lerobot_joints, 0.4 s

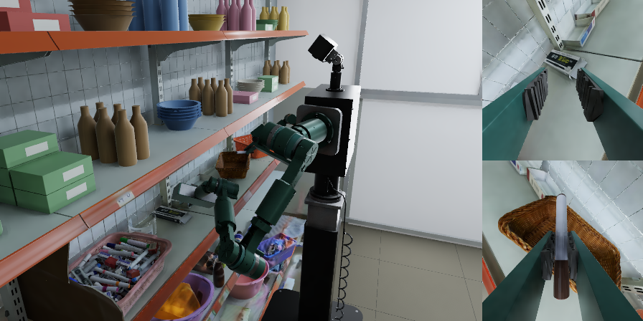R joints 95 -58 -75 -117 -129 -72 138, 455 -400 135, 66 47 -58, 74 -56 39, 15. L joints 76 51 -56 -121 -19 54 -1, 446 300 141, 64 -51 -57, -76 -54 -37, 32. Camera -225 1396 779, 35 -87 -34, -93 -37 0
{"right_j1.pos": 95.3, "right_j2.pos": -57.8, "right_j3.pos": -75.3, "right_j4.pos": -117.1, "right_j5.pos": -128.5, "right_j6.pos": -72.4, "right_j7.pos": 137.9, "right_grip.pos": 19, "left_j1.pos": 75.9, "left_j2.pos": 50.6, "left_j3.pos": -55.9, "left_j4.pos": -120.6, "left_j5.pos": -18.6, "left_j6.pos": 53.9, "left_j7.pos": -1.3, "left_grip.pos": 40}

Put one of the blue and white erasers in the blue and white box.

{"right_j1.pos": 93.1, "right_j2.pos": -57.4, "right_j3.pos": -71.9, "right_j4.pos": -116.9, "right_j5.pos": -128.1, "right_j6.pos": -72.0, "right_j7.pos": 139.5, "right_grip.pos": 0, "left_j1.pos": 79.2, "left_j2.pos": 49.4, "left_j3.pos": -59.3, "left_j4.pos": -120.9, "left_j5.pos": -18.5, "left_j6.pos": 52.8, "left_j7.pos": -3.6, "left_grip.pos": 40}
